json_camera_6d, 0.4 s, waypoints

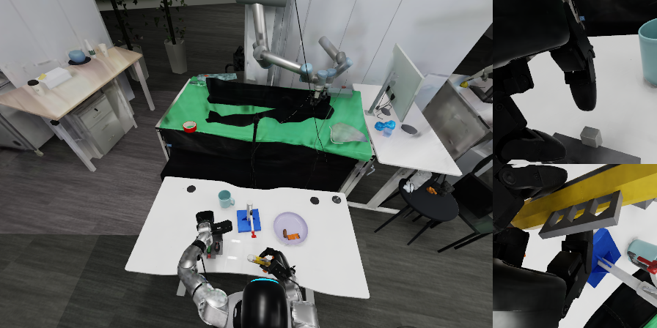R 68 444 967, -92 22 33, -1 -84 55, 27, tips -9 67 131, -8 104 129, -48 45 62. L -183 323 1108, -4 66 75, -6 74 -66, 36, tips 5 -66 132, 5 -109 131, -40 -46 63. Camera 1163, 2 -66 -75
{"right": {"position": [0.068, 0.444, 0.967], "rotation": [-0.395, -0.503, -0.769, -0.007, -0.835, 0.550], "gripper": 0.027, "thumb": [-0.009, 0.067, 0.131], "index": [-0.008, 0.104, 0.129], "middle": [-0.048, 0.045, 0.062]}, "left": {"position": [-0.183, 0.323, 1.108], "rotation": [0.997, 0.073, -0.007, -0.059, 0.745, -0.665], "gripper": 0.036, "thumb": [0.005, -0.066, 0.132], "index": [0.005, -0.109, 0.131], "middle": [-0.040, -0.046, 0.063]}}

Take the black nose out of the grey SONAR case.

{"right": {"position": [0.068, 0.440, 0.965], "rotation": [-0.390, -0.492, -0.779, 0.003, -0.846, 0.533], "gripper": 0.000, "thumb": [-0.009, 0.067, 0.131], "index": [-0.008, 0.104, 0.129], "middle": [-0.048, 0.045, 0.062]}, "left": {"position": [-0.162, 0.364, 1.075], "rotation": [0.827, 0.541, -0.154, -0.526, 0.646, -0.553], "gripper": 0.034, "thumb": [0.005, -0.066, 0.132], "index": [0.004, -0.109, 0.132], "middle": [-0.040, -0.046, 0.063]}}
